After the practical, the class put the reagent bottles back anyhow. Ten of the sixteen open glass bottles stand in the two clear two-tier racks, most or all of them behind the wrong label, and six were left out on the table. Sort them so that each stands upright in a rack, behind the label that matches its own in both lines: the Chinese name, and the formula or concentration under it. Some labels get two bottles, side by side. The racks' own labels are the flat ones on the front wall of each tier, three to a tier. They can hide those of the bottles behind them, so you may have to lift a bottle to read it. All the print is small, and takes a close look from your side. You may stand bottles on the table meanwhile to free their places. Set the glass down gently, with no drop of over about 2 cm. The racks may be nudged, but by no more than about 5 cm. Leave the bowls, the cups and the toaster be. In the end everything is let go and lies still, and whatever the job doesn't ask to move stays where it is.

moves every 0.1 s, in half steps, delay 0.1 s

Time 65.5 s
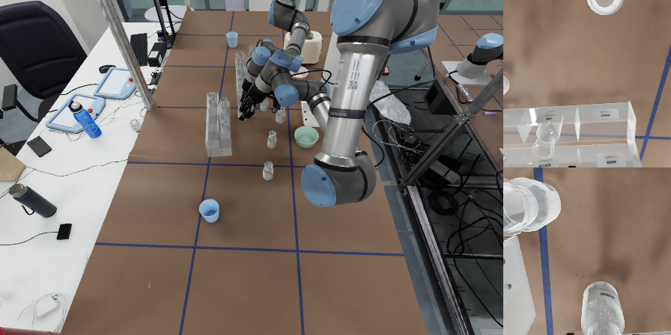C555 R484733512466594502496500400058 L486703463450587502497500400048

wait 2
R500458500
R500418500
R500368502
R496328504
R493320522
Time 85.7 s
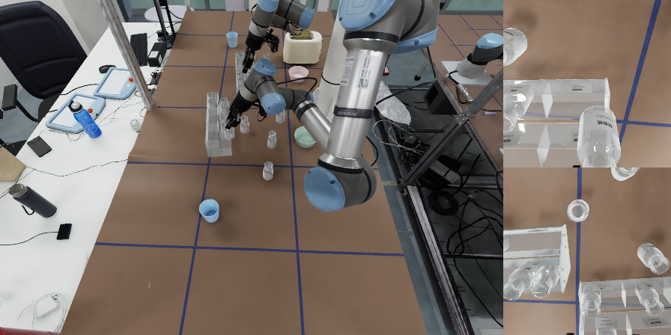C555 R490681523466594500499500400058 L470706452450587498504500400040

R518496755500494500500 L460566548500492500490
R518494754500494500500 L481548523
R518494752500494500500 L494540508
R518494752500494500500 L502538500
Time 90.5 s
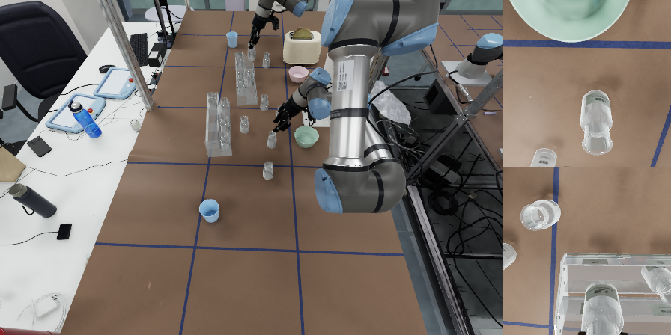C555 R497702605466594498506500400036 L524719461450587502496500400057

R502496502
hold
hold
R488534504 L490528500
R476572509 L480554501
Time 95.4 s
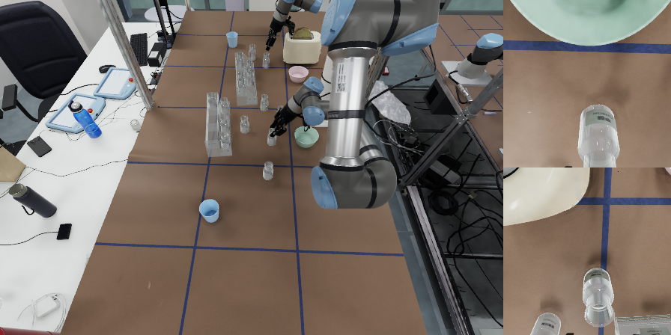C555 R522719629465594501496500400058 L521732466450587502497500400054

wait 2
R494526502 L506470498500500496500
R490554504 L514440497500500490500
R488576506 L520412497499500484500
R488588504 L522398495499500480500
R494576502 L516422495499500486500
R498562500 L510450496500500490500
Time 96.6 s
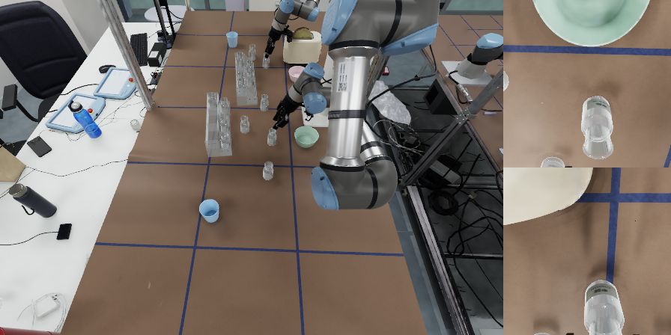C555 R520732630465594501496500400058 L524719466458591501497500400054

R500504498500500500460
hold
R500502500500500500460
R500502500500500500464
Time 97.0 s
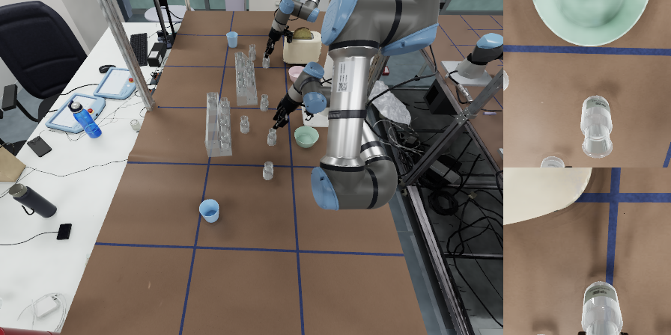C555 R520733630465594501496500400036 L524719465458591501497500400054

R500462500500500498464
R500422500500500498464
R500370502
R500332502
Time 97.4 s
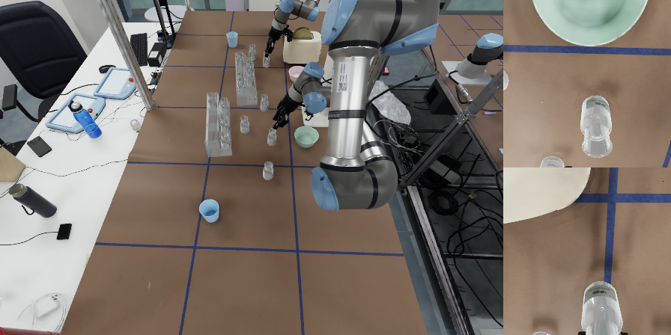C555 R520729630466594501496500400036 L524719465458591501497500400054

R500330504
R502338504
R502388504
R502436504
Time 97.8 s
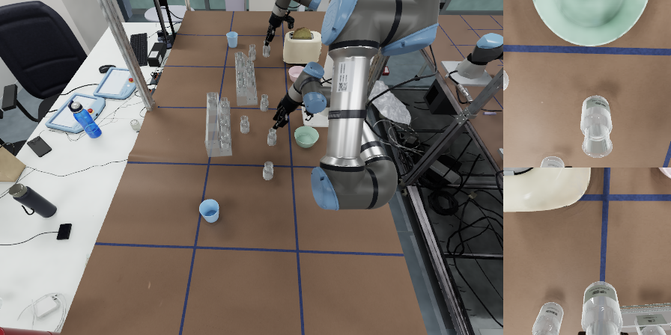C555 R520710630466594501496500400036 L524719465458591501497500400054

R500470504
R500488502
R500494502
R500496502
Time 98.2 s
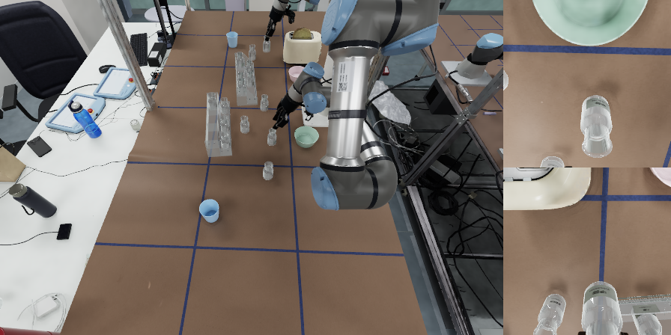C555 R520705630466594501496500400036 L524719465458591501497500400054

hold
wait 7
R473486473 L490526500
R448472446 L482554501
R410452407 L478574501
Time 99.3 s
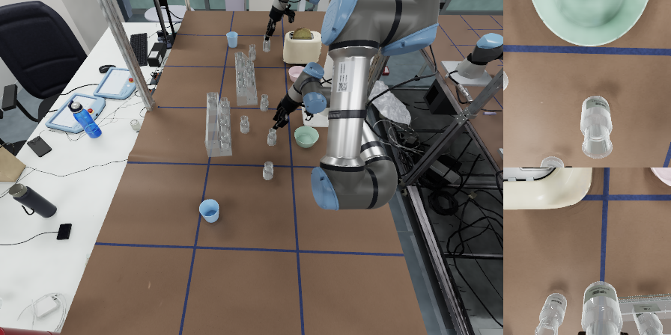C555 R519704630466594501496500400036 L524720465458591501497500400054

R383434378 L478586501
R364424359 L486576501
R354418352 L494562500
R371426367 L498540500
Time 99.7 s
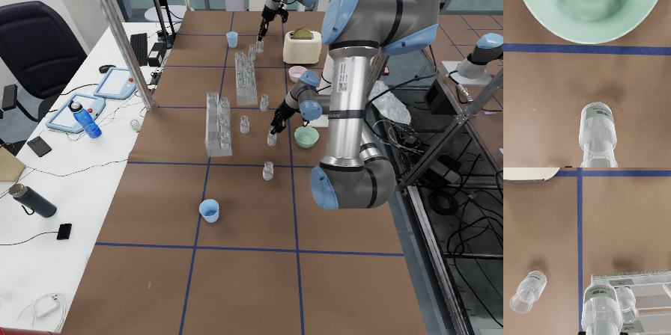C555 R507698617466594501496500400036 L522729466458591501497500400054

R390436386 L500522500
R429458427 L500512500500500500460
R462476461 L500506500500500500460
R483490485 L500502500500500500460
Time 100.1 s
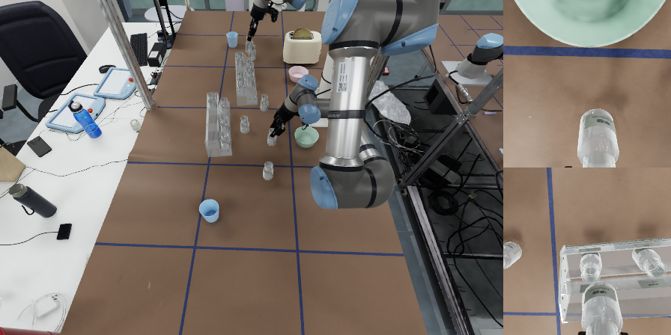C555 R494690603466594501496500400036 L522732465458591501497500400054

R494496496
L500500500500500500460
L500500500500500500463
L500462500500500500463
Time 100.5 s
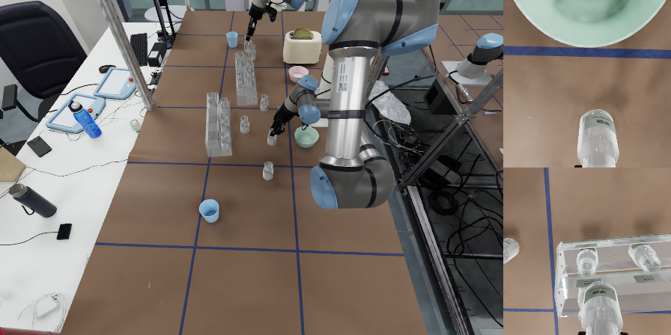C555 R492689602466594501496500400036 L522733465458591501497500400036

L500422500500500500463
L500372500
L500334498
L500332498
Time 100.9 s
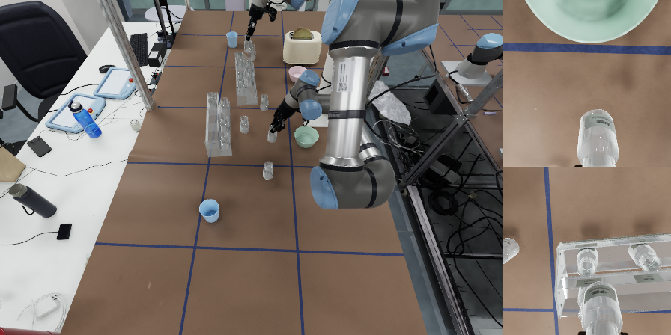C555 R492689602466594501496500400036 L522725466458591501497500400036

L500340498
L500390498
L500438498
L500470498
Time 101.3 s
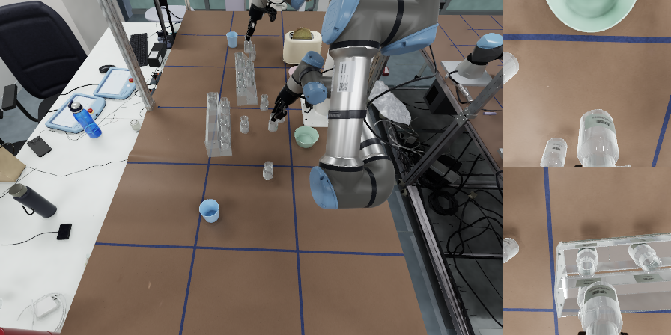C555 R492689602466594501496500400036 L522707466458591501497500400036

L498490498
L498496498
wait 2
L491474532
L482450565500496500490
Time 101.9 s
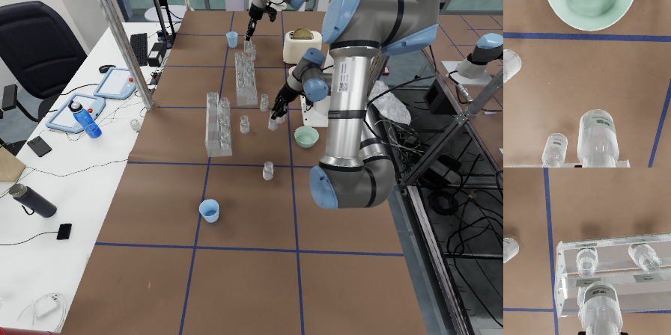C555 R492689602466594501496500400036 L522705466458591501497500400036

L467436621500490500490
L453430670500482500490
L432434703500488500490
L415438723500494500490
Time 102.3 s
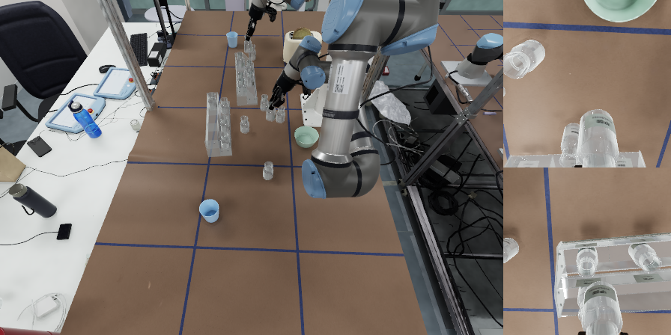C555 R492689602466594501496500400036 L518699478458591500500500400036

L397444726500526500490
L383450723500554500490
L382464721500564500490
L388478720500566502490
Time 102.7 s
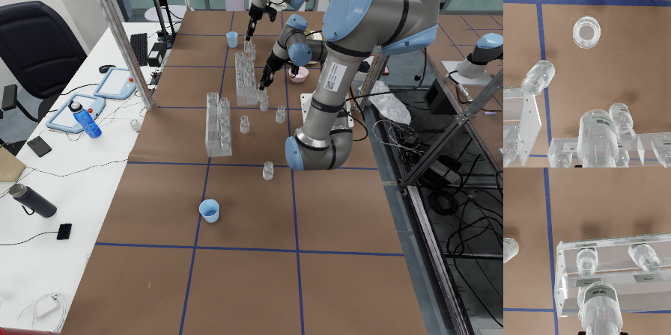C555 R492689602466594501496500400036 L509693501458591501497500400036

L417508723500540502490
L447534724500514502490
L478570699500496500490
L501598672500486500490
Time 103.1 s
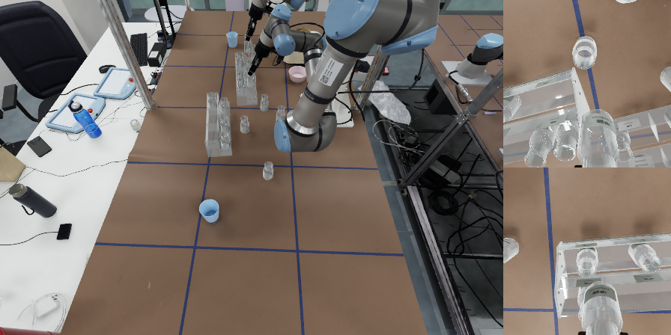C555 R492689602466594501496500400036 L496693531459591511474500403036

L508620614500488500490
L510636562500494500490
L507622522
L504608498
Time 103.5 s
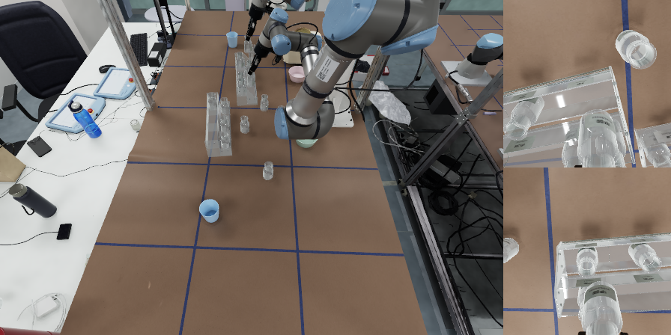C555 R492689602466594501496500400036 L496706547459591509479500402036

L504582490
L502558490
L502548494
L502544496
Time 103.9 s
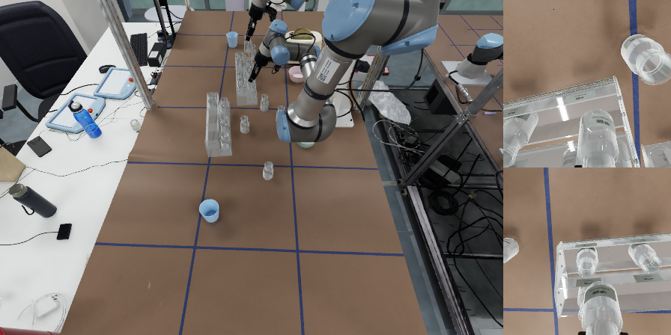C555 R492689602466594501496500400036 L496716547459591509478500402036

L502550498
L502558498
L502564498
L502568498
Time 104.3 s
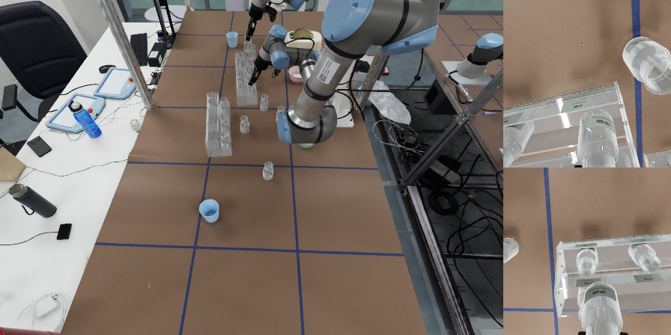C555 R492689602466594501496500400036 L496722547459591509478500402036

L502554498
L502538498
L502522498500500500514
L502512498500500500507
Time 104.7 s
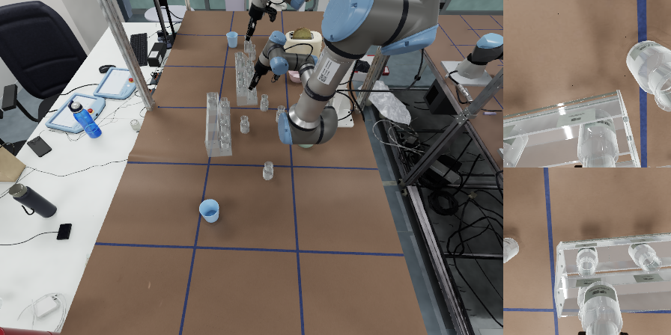C555 R492689602466594501496500400036 L496728547459591509478500402036

L502506500500500500507
L502502500500500500507
L500500500500500500506
hold
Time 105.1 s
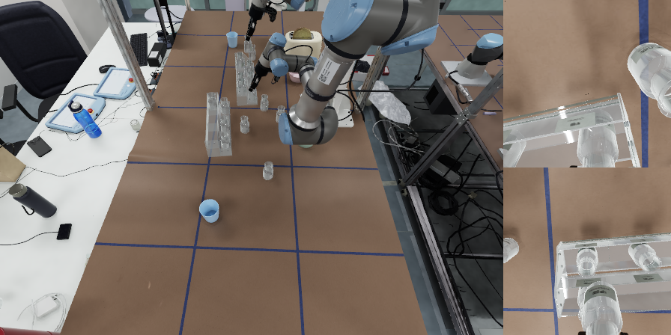C555 R492689602466594501496500400036 L497730546459591509478500402044

hold
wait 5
L500458496500504500500
L500422490500506502500
R509512462500498500490 L505388466502520502500
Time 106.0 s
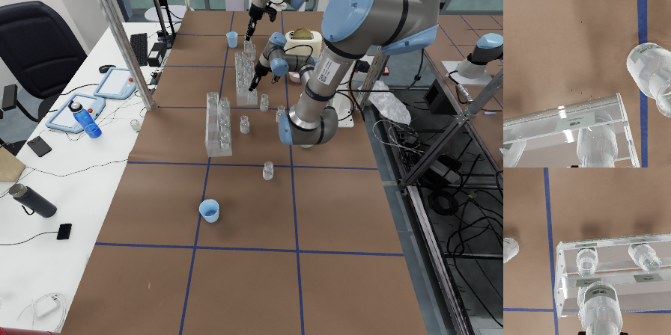C555 R492689602466594501496500400036 L497728546459591509478500402043

R517524423500496500490 L510366444502532504500
R529540369500492500490 L530374407502552506507
R535554329502488500490 L551388376504566508507
R542564300502486500490 L592404350504568510507
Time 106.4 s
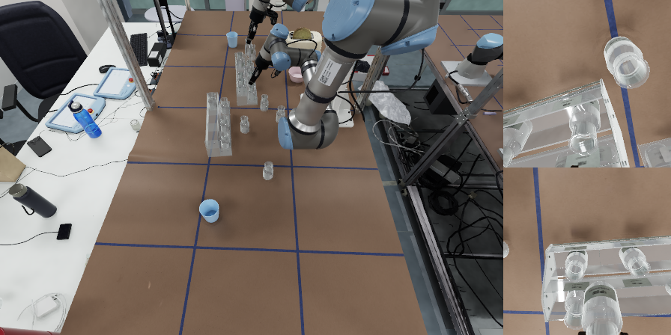C555 R494691594466594500498500400036 L498714540459590515466501406043

R544572284500486500490 L628416337506566512507
R534582303500486500490 L658456340506548510500
R523592325500488500490 L678494349504530508500
R501602378500492500490 L679542367504504506505
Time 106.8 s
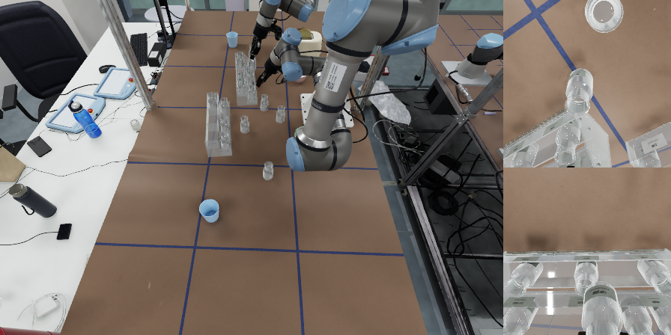C555 R498700570466594499504500400036 L511705522461588528443501418050

R481608425 L676578383502484504505
R479580467 L647590410502480504508
R482550495 L619590431502480502508
R488526504 L571564461502488502500
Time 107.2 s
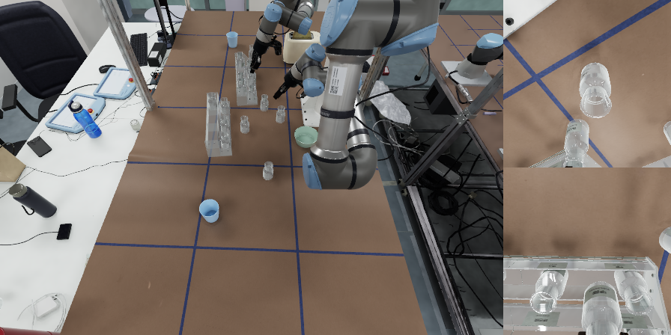C555 R497711559466594498506500400036 L532712507459587528444500417055

R494512506 L531540485500496500500
R494506506 L510522496
R496502504 L500512500
L500506502
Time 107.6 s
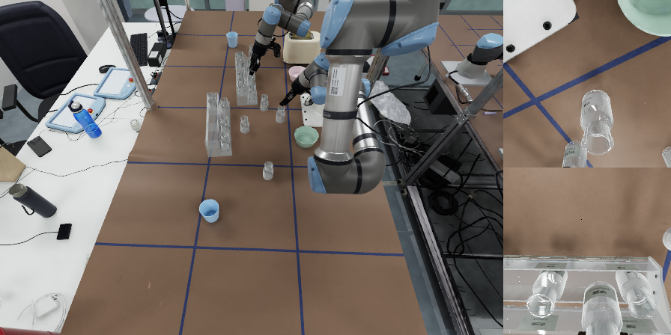C555 R497714559466594498507500400036 L538718504458587527447500415058

L498504502
hold
hold
hold
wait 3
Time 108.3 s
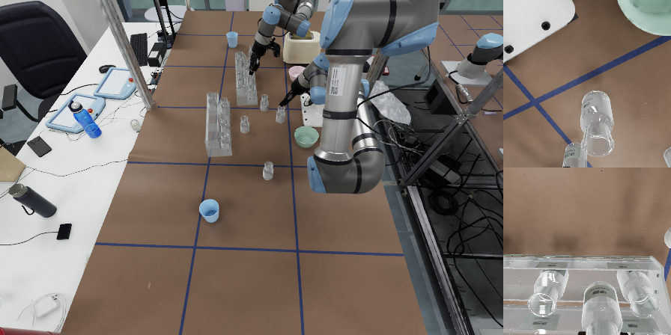C555 R496714560466594498506500400036 L538719504458587526447500415058

hold
R502530500 L492526504
R500560500 L482552511
R502586500 L480572513
R502602500 L480584513
R502590500 L488574506
R502572500 L494562502
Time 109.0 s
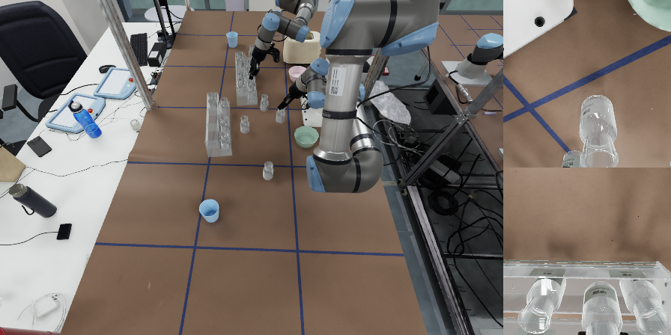C555 R496722560466594498506500400036 L536726506458587526447500415058

R502546500 L498540500
R502528500 L500524498
R502514500500502500514 L500512498500500500460
R502508500500502500507 L500506500500500500460
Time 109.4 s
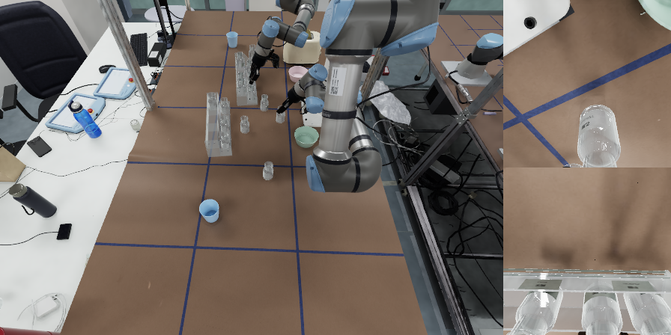C555 R496729560466594498506500400036 L535732506458587526447500415058

R502504500500502500507 L502502500500500500460
R502504500500500500507 L502502500
L502500500500500500460
L500500500500500500461
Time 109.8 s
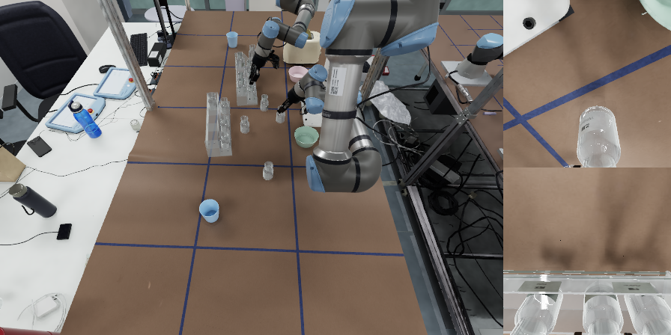C555 R496730560466594498506500400043 L535732506458587527447500415039

L500460500500500500461
L500422500500500500461
L500372500
L500334500
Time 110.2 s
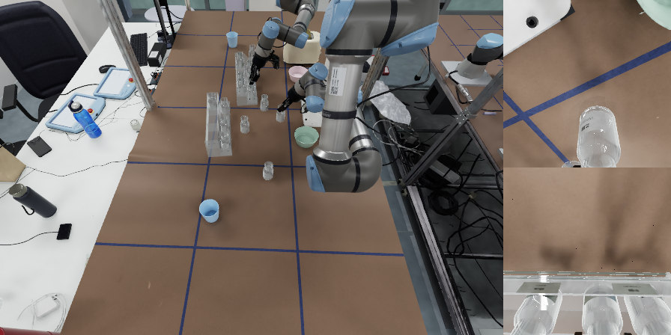C555 R496730560466594498506500400043 L535729506458587526447500415039

L500332498
L500338498
L500390498
L500438498
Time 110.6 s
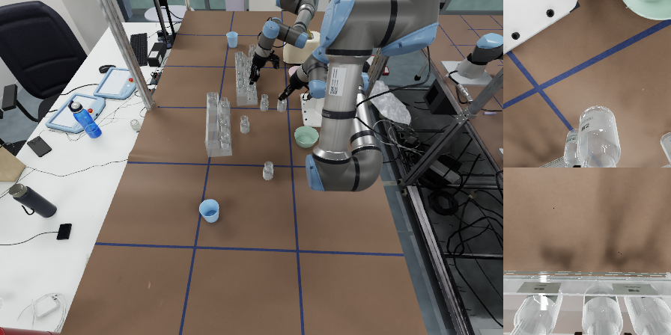C555 R496730560466594498506500400043 L535710506458587526447500415039

L500472500
L500490500
L500494500
hold
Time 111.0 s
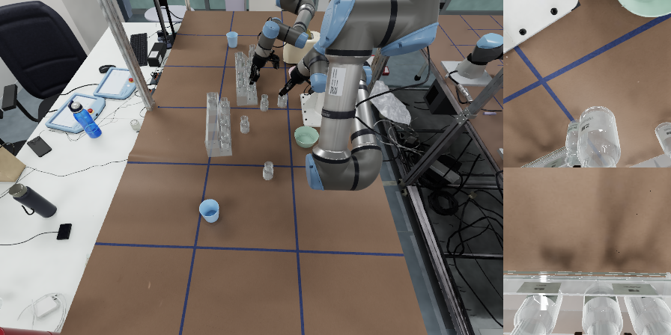C555 R496730560466594498506500400043 L535705506458587526447500415039

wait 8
R500462502 L456506502500488500490
R500424506 L412512503500478500490
R501392526 L352518504500464500490
R502370544 L306524504500452500490
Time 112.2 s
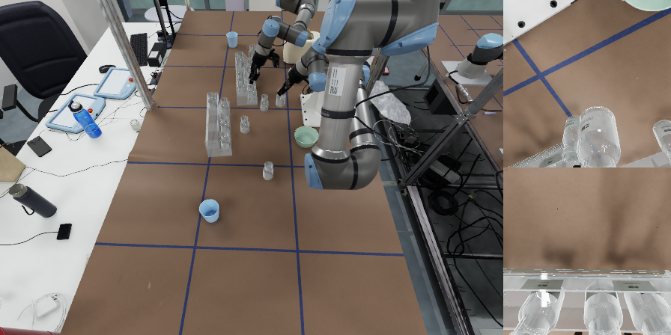C555 R496726560466594498506500400043 L531705506457587525450500413039

R503396590500502500500 L272526505500444500490
R505428632500504500500 L250528504500440500490
R507470680500506500500 L244528504500438502490
R508502716500508500500 L244526502500438502490
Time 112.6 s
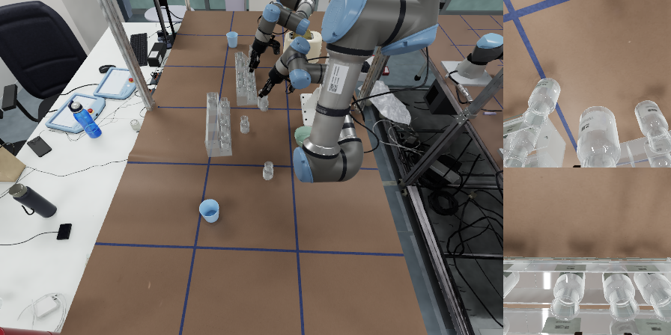C555 R497714569466594498505500400043 L506708507453587515470500405039

R509516730500508502506 L252524502500440500490
R509520738500508502506 L262522501500442500490
R511520738500508500508 L296520500500450500490
R511516736500506500508 L326516501500458500490
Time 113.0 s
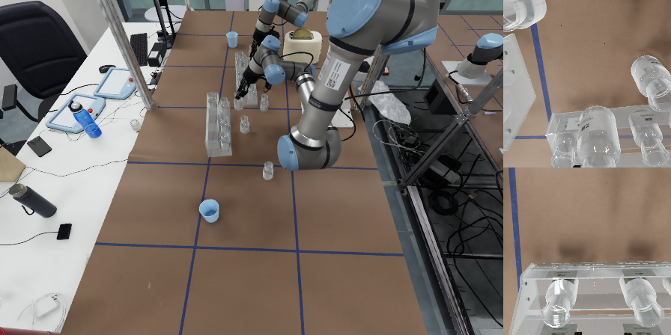C555 R497715596466594500502500400046 L477711507450587503494500400039

R511516734500506500505 L388510500500472500490
R511514732500506500505 L440504500500486500490
R511514724500506500505 L474500499500494500490
R511516720500506500505 L492500498
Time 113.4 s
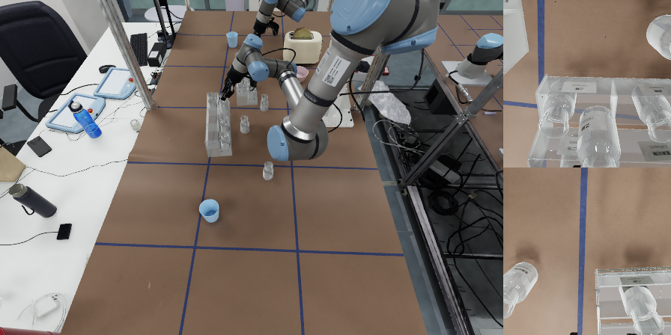C555 R498717624466594501499500400052 L461713507450587496508500400039

R509514688
R508512658
R506508600
R504504552
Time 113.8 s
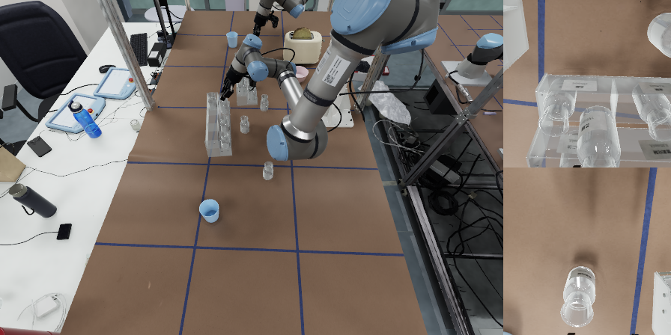C555 R499719647466594501497500400055 L461713507450587496508500400039

R503502522
R502500506
hold
hold
